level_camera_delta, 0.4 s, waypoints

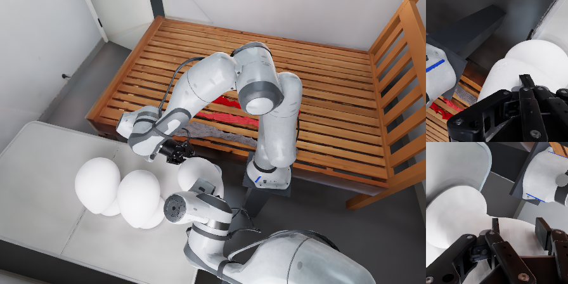R -91 885 439, 71 69 -10, 69 -67 27, 45. L -13 887 247, 25 92 29, -93 31 -21, 0. Camera 1290, 0 86 51, 100 0 0

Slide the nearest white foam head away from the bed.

R535499464497546500499 L454493471503544501501
